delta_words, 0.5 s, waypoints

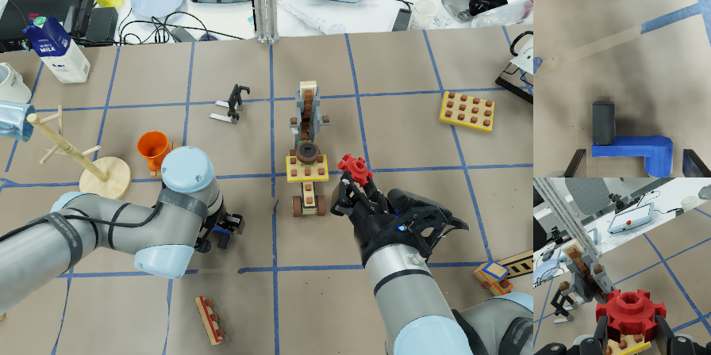R 130 555 242, -8 45 89, 90 42 -13, 43. L -158 770 233, -4 100 1, -95 -4 32, 81. Camera 802, -5 91 42, 100 5 0

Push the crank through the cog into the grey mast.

R right 0 tipaway 0 close 40 L left 1 down 23 near 1 open 1
